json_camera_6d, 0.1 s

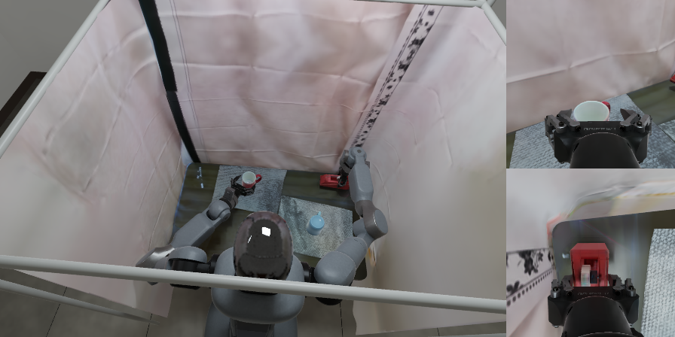R 482 74 1582, 0 45 90, -18 88 -44, 64. L -26 59 1501, 44 -47 77, 87 45 -22, 92. Camera 1431, 2 -53 -85
{"right": {"position": [0.482, 0.074, 1.582], "rotation": [0.984, 0.160, -0.075, -0.176, 0.881, -0.440], "gripper": 0.064}, "left": {"position": [-0.026, 0.059, 1.501], "rotation": [0.241, -0.764, -0.599, 0.866, 0.447, -0.222], "gripper": 0.092}}

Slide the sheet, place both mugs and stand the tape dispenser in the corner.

{"right": {"position": [0.452, 0.069, 1.573], "rotation": [0.997, 0.079, -0.023, -0.081, 0.905, -0.417], "gripper": 0.023}, "left": {"position": [0.003, 0.066, 1.479], "rotation": [0.272, -0.706, -0.654, 0.850, 0.494, -0.180], "gripper": 0.090}}
